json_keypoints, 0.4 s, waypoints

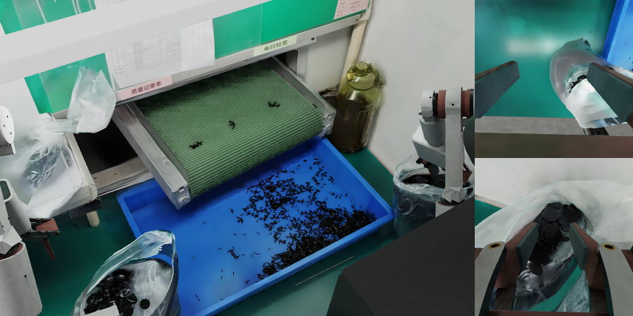R 316 -413 203, -1 -49 -87, -95 -26 15, 41. L 473 407 293, 0 -2 -100, 2 -100 2, 78. Camera -44 300 1014, 58 -33 -75, -49 -87 0
{"right": {"points": [316.5, -354.6, 307.7, 344.8, -405.4, 198.4, 286.5, -421.3, 207.8]}, "left": {"points": [472.8, 408.6, 412.6, 474.2, 357.5, 293.4, 471.9, 455.7, 291.8]}}

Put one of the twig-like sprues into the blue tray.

{"right": {"points": [326.0, -321.4, 345.3, 361.9, -366.8, 235.6, 302.0, -384.3, 241.1]}, "left": {"points": [472.7, 408.5, 412.6, 474.2, 357.5, 293.4, 471.9, 455.7, 291.8]}}
